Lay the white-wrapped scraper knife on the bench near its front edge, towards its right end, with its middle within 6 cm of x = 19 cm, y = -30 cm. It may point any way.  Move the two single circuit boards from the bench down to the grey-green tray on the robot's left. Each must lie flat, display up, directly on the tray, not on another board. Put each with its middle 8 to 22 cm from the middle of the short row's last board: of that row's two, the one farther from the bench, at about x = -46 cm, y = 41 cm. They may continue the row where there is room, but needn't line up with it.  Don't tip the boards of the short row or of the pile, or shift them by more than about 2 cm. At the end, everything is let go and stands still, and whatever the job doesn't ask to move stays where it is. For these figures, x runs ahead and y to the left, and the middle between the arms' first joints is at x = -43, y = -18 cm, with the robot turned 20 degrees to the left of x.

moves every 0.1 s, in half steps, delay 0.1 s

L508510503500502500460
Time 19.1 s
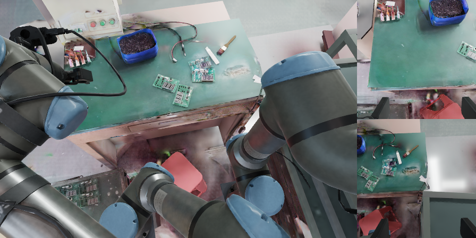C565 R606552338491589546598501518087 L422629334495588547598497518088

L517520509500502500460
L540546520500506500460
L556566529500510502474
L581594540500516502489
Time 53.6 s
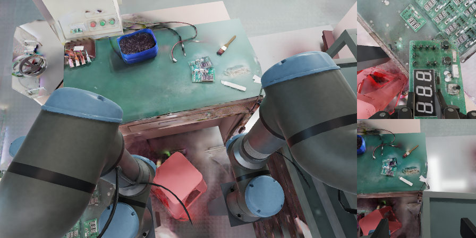C565 R606552338491589546598501518087 L385741282504599486409509540029

L521644426482464501490
L519642426481464503490
L521644426479466503490
L521642426479466503490
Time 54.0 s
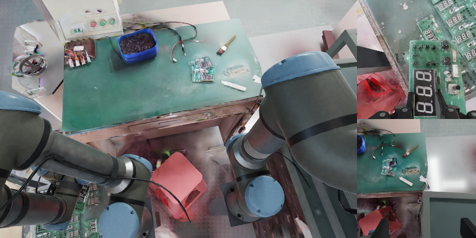C565 R606552338491589546598501518087 L388767269506597475402511517029

L521644426479466505490
L519644428481466507490
L519644428481468507490
L519642428479468507490
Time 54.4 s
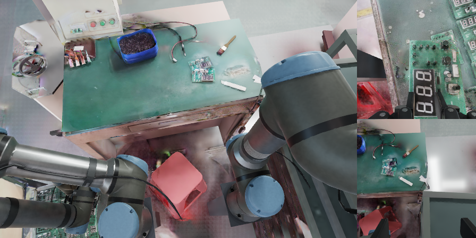C565 R606552338491589546598501518087 L392793256509593465400508495029

L519642428479468507490
L520642430480468509490
L522628449487478506490
L523614465489486504490
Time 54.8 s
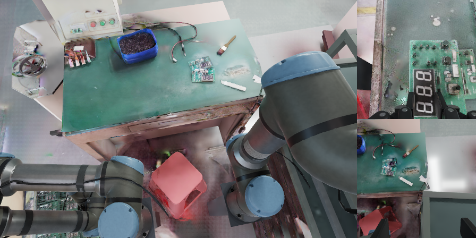C565 R606552338491589546598501518087 L396819244512589456403501475029

L518578485496496501490
L513554492
L507524497
L500512498
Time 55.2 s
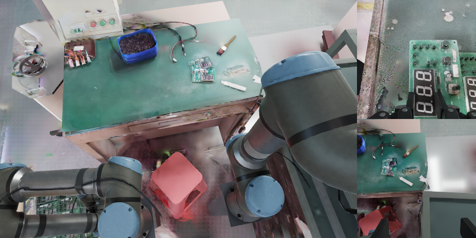C565 R606552338491589546598501518087 L399830242513588455404500474029

hold
hold
hold
L500510500
L502520502
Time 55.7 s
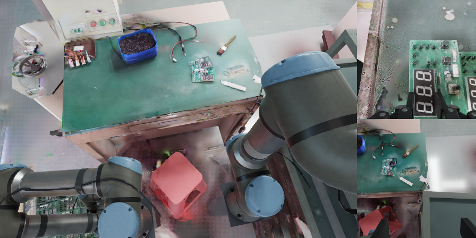C565 R606552338491589546598501518087 L399830242512588455404500474029

L506530503
L506534503
L504530501
L502526500
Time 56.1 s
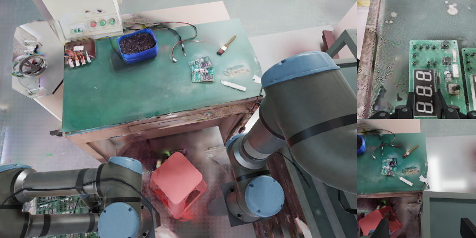C565 R606552338491589546598501518087 L399836242512588455404500474029

L502522500
L502522500
L500516500
L500512500
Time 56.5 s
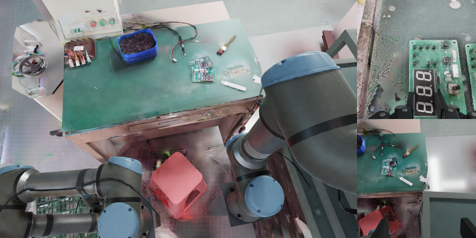C565 R606552338491589546598501518087 L399839242512588455404500474029

L500510500
L502508500
L502506500500500500514
L502502500500500500510
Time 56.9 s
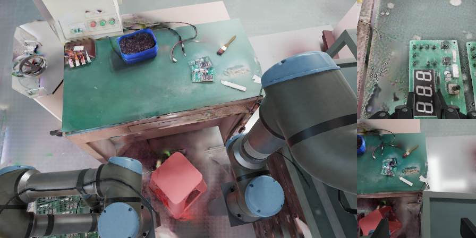C565 R606552338491589546598501518087 L399841242512588455404500474029

L502502500500500500510
hold
hold
hold
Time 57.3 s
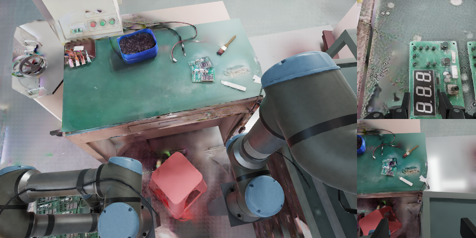C565 R606552338491589546598501518087 L399841242512588455404500474039

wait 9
L500488500
L500476500
L498440500
L496416501
L474384510500500500540
L457374520500500500540
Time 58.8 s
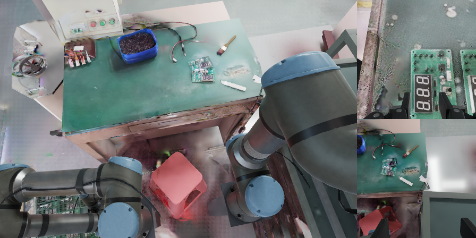C565 R606552338491589546598501518087 L398827243513588455404500474040

L446380524500500500540
L452398521500500500535
L465432515500500500522
L476452511500500500510
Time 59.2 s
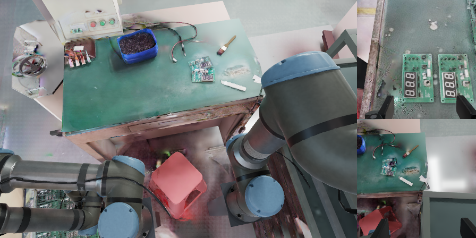C565 R606552338491589546598501518087 L389808247512588455404500474088

L491480505
L498490502
hold
hold
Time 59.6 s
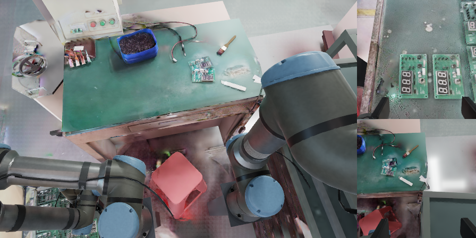C565 R606552338491589546598501518087 L388806247512588455404500474088

hold
hold
hold
hold
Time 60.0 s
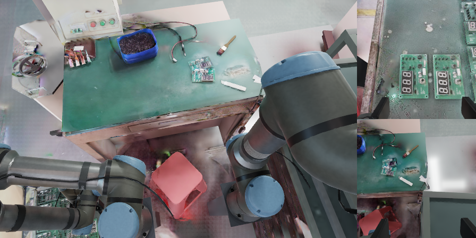C565 R606552338491589546598501518087 L388806247512588455404500474088

hold
hold
hold
hold
